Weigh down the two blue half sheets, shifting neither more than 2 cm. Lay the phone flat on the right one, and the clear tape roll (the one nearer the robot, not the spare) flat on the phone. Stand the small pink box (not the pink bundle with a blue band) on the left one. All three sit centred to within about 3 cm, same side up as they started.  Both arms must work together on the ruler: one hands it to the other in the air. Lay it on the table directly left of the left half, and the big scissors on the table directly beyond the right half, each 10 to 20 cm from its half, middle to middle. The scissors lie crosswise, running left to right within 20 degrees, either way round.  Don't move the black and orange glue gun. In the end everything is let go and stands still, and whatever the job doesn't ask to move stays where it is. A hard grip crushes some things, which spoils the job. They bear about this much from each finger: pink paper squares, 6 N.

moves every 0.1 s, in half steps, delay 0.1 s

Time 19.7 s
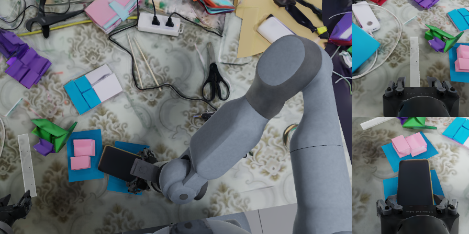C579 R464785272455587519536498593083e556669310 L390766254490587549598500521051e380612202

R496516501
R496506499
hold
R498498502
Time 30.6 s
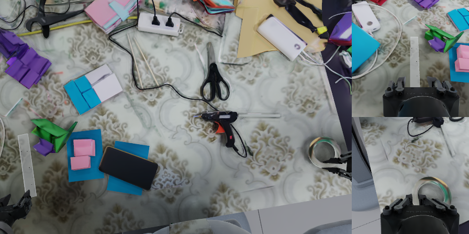C579 R601777273452587511520498598014e639625244 L390766254490587549598500521051e380612202

R382462487500496500490
R364480488502494502490
R366490491502494502490
R362494488501494504490
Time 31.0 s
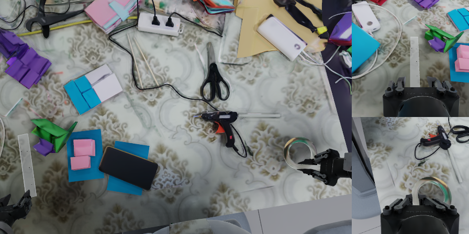C579 R579771272454588510518498598014e636620244 L390766254490587549598500521051e380612202

R364494488499496504490
R364494488499496504490
R364494490501494504490
R362494490501494504490
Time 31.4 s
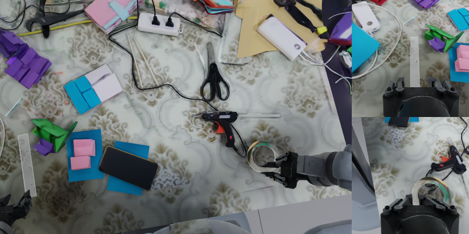C579 R554772269454588509515498599014e642637241 L390766254490587549598500521051e380612202

R361492492501496506490
R359488496503498509490
R382484500502500514490
R411490497502494511490
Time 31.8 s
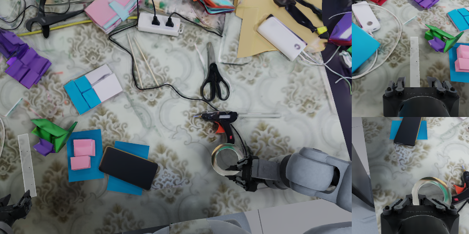C579 R528772267451587507513499599014e647676233 L390766254490587549598500521051e380612202

R461500501501498494490e480464628
R437502499502498490490e440448717
R403502499502496490490e388452771
R381510495504492487490e342472789
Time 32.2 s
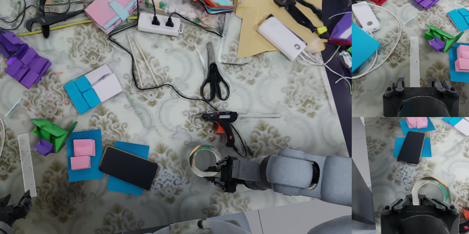C579 R513769266445584506513501599014e639682252 L390766254490587549598500521051e380612202

R379520497507488481490e308482775
R385524498509486481490e296492716
R378510499508488491490e321516631
R377510495504492499490
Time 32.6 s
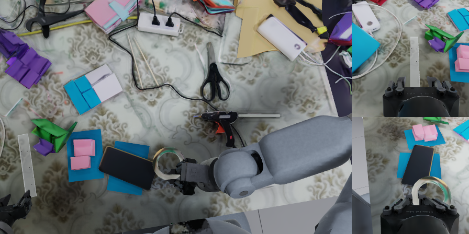C579 R488771264451587505509500600014e609683292 L390766254490587549598500521051e380612202

R372512498504494503490
R397538494
R417558500e395520522
R457560501e426496519
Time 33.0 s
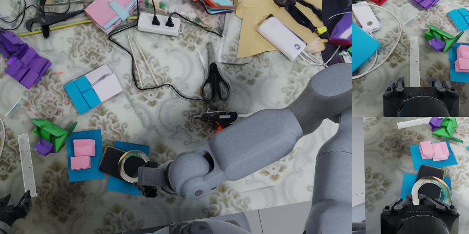C579 R465776263450587504506499600014e584692302 L390766254490587549598500521051e380612202

R487548506
R501532506
R500522502e473476514
R500510500e475472514
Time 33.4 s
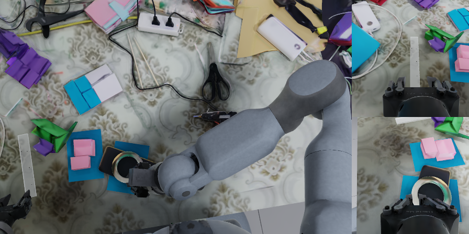C579 R460784263450587504506499600014e575692304 L390766254490587549598500521051e380612202

R506506503
R506504503
R506504503
R506504501
R504504501
R504504501
R504504501
R504504501
R504502501500500498520
R504502501500500498520
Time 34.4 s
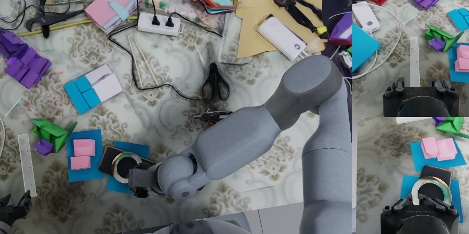C579 R460785263450587504506498600015e572688306 L390766254490587549598500521051e380612202

R516484503500500498516e494460513
R520458503500500502505e503438517
R539434519502504502500
R559424533500510500500
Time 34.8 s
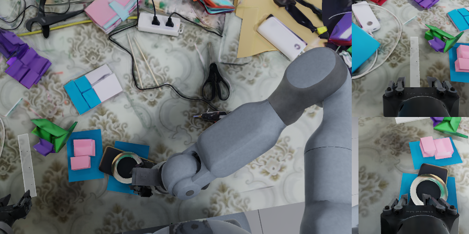C579 R465781264451587505507498600033e574681307 L390766254490587549598500521051e380612202

R562434562500528500500
R560450584502544502500e578450485
R561466592502548502525e573460480
R565474595502546500525
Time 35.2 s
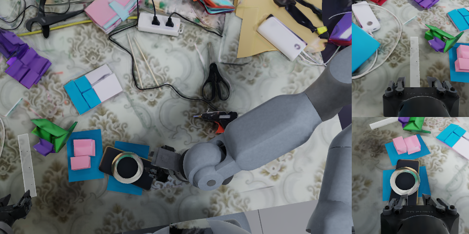C579 R478770278454587516530498595037e590671305 L390766254490587549598500521051e380612202

R565480593500548502517
R567480595502550502505
R571484594502550502500
R572486590502548502500
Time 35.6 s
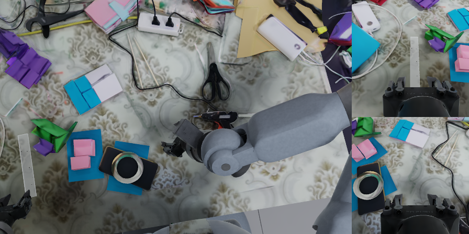C579 R494767298463587532562498578058e604668299 L390766254490587549598500521051e380612202

R576490590500550500500e560518458
R576490590502550500500e554524459
R576496588502550502500
R578498587500550502500
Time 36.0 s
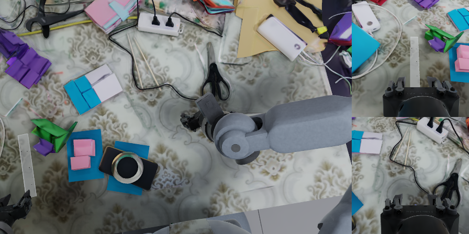C579 R510766316477587543586497551058e615671292 L390766254490587549598500521051e380612202

R576508588500550502500
R572516586502548500500
R558522565502536500500e508530487
R538522547502526500500e504530490
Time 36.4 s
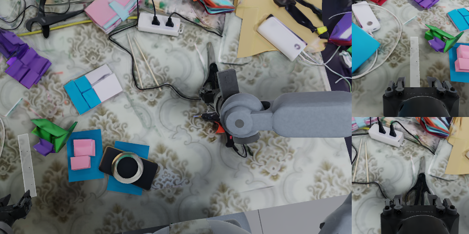C579 R526769332493587548598497520058e619672288 L390766254490587549598500521051e380612202

R518514524500516502500
R501502508
R494496501
R494496501
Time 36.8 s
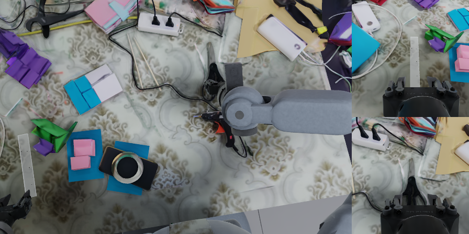C579 R530772337497587549599497510058e619675287 L390766254490587549598500521051e380612202

R494496501
R496496499
hold
hold
hold
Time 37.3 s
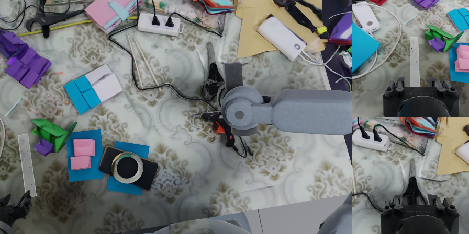C579 R530771337497587549599498510058e619676287 L390766254490587549598500521051e380612202

hold
R497522518
R495542538
R497562550
R499572555
R501558539
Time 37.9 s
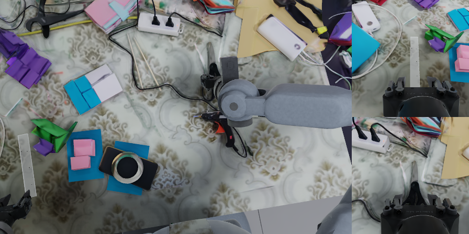C579 R528780344495587549599499510058e616679289 L390766254490587549598500521051e380612202

R506542525e488528500
R502526513e494524497
R501518508
R497506506500498500460
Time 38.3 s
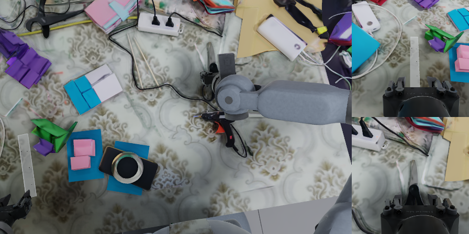C579 R528788349497587549599498510058e613683290 L390766254490587549598500521051e380612202

R499500504500498498460
R500498502500498498465
R499498504502500498479
R501498504502500500479
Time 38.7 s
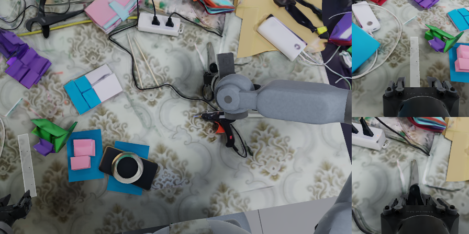C579 R528788349496587549599498511034e612684291 L390766254490587549598500521051e380612202

R500500502500498500479
hold
hold
hold
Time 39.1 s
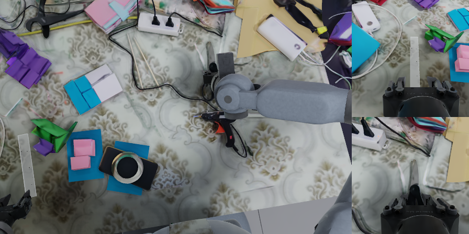C579 R528788349496587549599498511034e612683291 L390766254490587549598500521051e380612202

hold
R496476499
R490454496
R456434484502490500490
R430428471500480502490
R411450462500460502490e491496506
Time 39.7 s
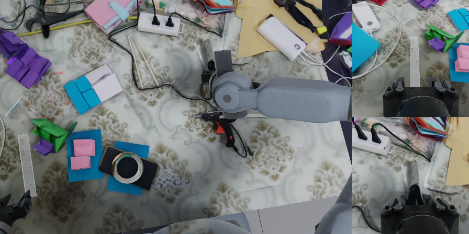C579 R524779347495587549599497515034e612681291 L390766254490587549598500521051e380612202

R411472466502446502490e495502503
R416494459498444502490
R417496461498444500490
R421498462500444500490
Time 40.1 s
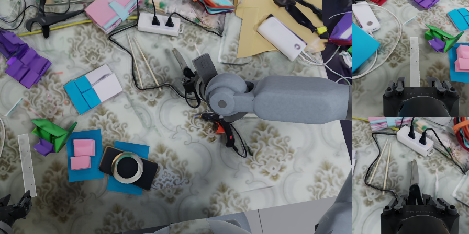C579 R505774340476587543586498551034e610679293 L390766254490587549598500521051e380612202

R423500462500444500490
R426504461500444500490
R426502461500444500490e451460536
R428506459500444498490e440450540
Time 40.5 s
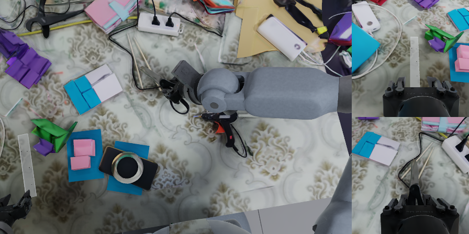C579 R488774331460587529557499582034e604675298 L390766254490587549598500521051e380612202

R429504463502444498490
R430506461500444498490
R430508461500444498490
R425512463500446498490e399458533
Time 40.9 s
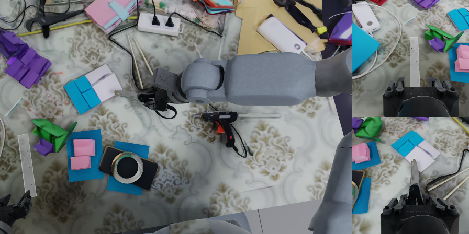C579 R473775321452587510517498598034e590668305 L390766254490587549598500521051e380612202

R424518460500446498490e387464529
R433536468502462498490
R438554471502482498490
R464556473498492498490
